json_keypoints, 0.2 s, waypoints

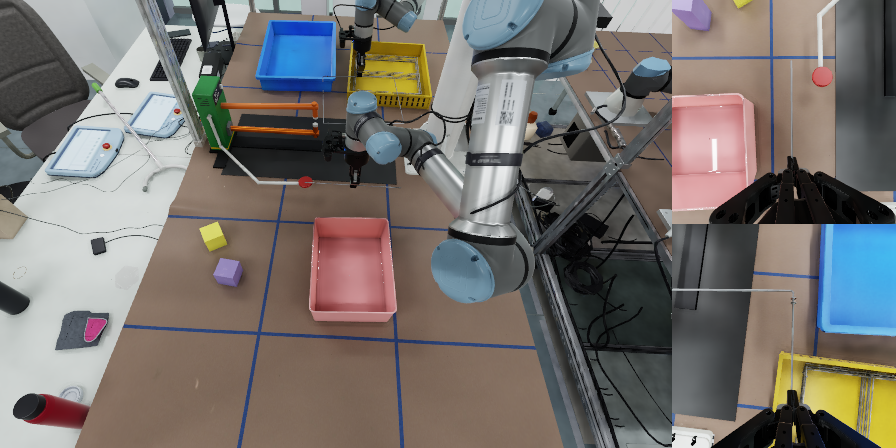R 318 -329 143, 0 0 -100, 7 -100 0, 4. L 341 345 164, 1 0 -100, -1 -100 0, 4. Camera 386 1100 1007, 1 -58 -82, -100 -4 2
{"right": {"points": [317.7, -329.5, 262.6, 317.5, -317.0, 142.7, 319.0, -340.7, 142.5]}, "left": {"points": [339.4, 345.5, 284.5, 340.6, 333.3, 164.5, 340.9, 357.1, 164.4]}}

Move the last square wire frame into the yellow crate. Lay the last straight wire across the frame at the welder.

{"right": {"points": [293.2, -216.1, 264.6, 293.8, -205.5, 144.6, 293.8, -225.5, 144.5]}, "left": {"points": [336.9, 232.7, 287.3, 338.2, 222.4, 167.3, 338.5, 242.4, 167.3]}}
